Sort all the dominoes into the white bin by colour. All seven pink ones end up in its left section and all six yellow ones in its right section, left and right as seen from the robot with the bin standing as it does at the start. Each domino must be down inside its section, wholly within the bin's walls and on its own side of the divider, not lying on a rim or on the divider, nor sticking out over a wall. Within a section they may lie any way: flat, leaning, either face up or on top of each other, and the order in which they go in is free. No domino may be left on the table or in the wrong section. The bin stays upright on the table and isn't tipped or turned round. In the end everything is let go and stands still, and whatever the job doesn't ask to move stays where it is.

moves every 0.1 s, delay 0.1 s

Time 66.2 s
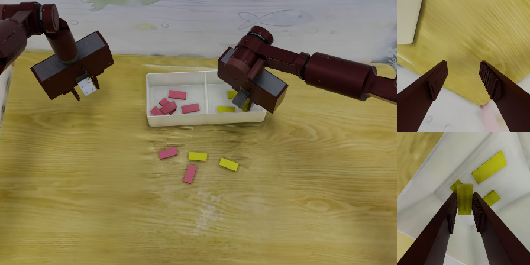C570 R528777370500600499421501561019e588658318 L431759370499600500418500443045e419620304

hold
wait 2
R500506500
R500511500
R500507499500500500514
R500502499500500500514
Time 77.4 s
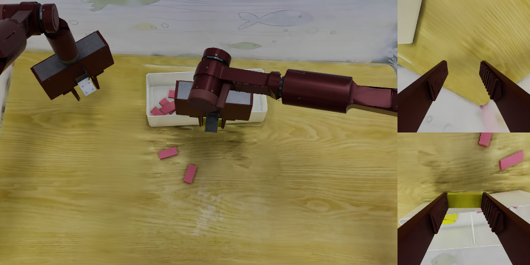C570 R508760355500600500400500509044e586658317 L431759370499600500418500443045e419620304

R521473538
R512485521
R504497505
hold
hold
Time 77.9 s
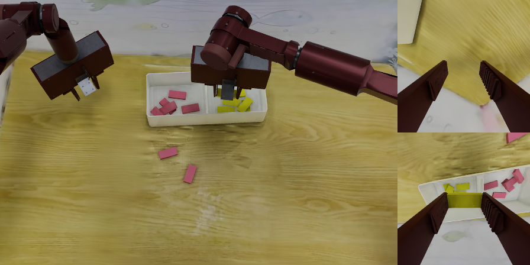C570 R514753365499600500401499510044e588658317 L431759370499600500418500443045e419620304

R502523503e497513503
R504565507e492532507
R506572506e491536507
R505537501e496520503
R501508499
hold
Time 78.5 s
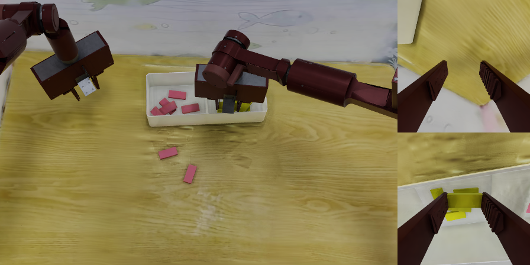C570 R516775367500600499401500510044e586667319 L431759370499600500418500443045e419620304

hold
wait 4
R500505500
R500511500
R500507500500500500514
R500502500500500500514
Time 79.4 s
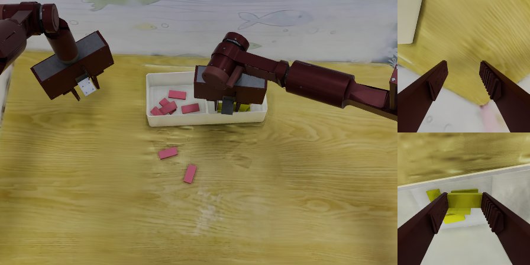C570 R515778367500600499401500510052e586667319 L431759370499600500418500443045e419620304

R501493500
R501486500
R501472501500502500481
R502461501500505500481
R493461488500506500493
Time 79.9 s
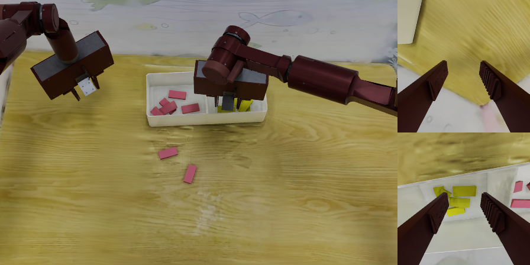C570 R516767367500600500401500513041e586663318 L431759370499600500418500443045e419620304

R485466474500506500500
R490481483
R498494497
hold
hold
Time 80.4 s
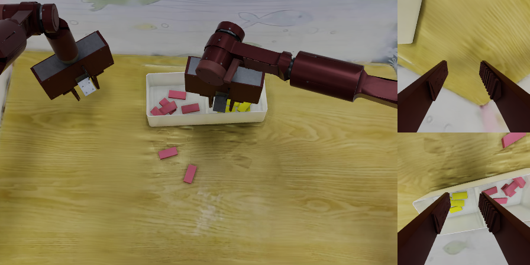C570 R511758360499600499402499518039e586655317 L431759370499600500418500443045e419620304

hold
R497503497e497500500
R488511485501502499500e491501500
R478520470501503499500e485502500
R472527458501503500500e480503499
R470530449500504500500e477503498
R474530445500504500500e476503498
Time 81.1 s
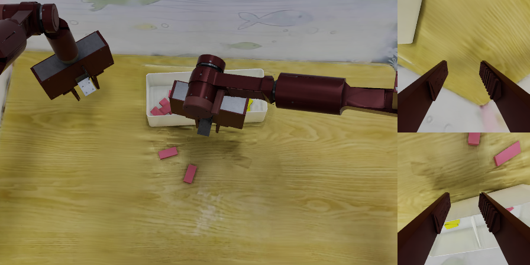C570 R500769344500600501403500526039e580656317 L431759370499600500418500443045e419620304

R479527448499504500500e479503497
R486521457499503500500e482503497
R492513472e489501498
R497505490e496500499
R499501498
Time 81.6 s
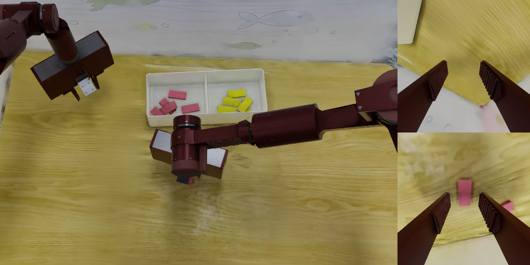C570 R492778325500600500405500530039e571657316 L431759370499600500418500443045e419620304

hold
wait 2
R500505499500501500500
R500510497500502500500
R500510498
R499508500e506518505
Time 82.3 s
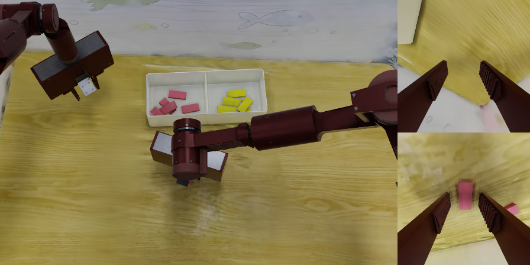C570 R493781325500600500405500532039e571659316 L431759370499600500418500443045e419620304

R500505500e509520506
R500503499
R500502499499500500473
R500501499500500500473
R500500499500500500491e506511503
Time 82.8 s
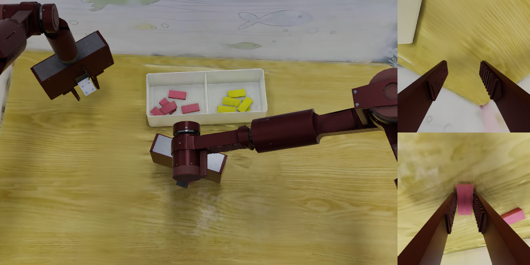C570 R492783325500600500405500532019e573664318 L431759370499600500418500443045e419620304

R500500500500500500494e507514503
R500494500500500500494
R500486500500500500494
R498479513500500500504
R498475525e508502501
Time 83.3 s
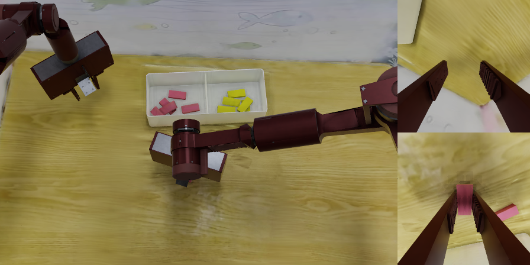C570 R492778326500600499405501531019e574665318 L431759370499600500418500443045e419620304

R497474533e506504502
R496474538
R497474541
R497475540
R497475539
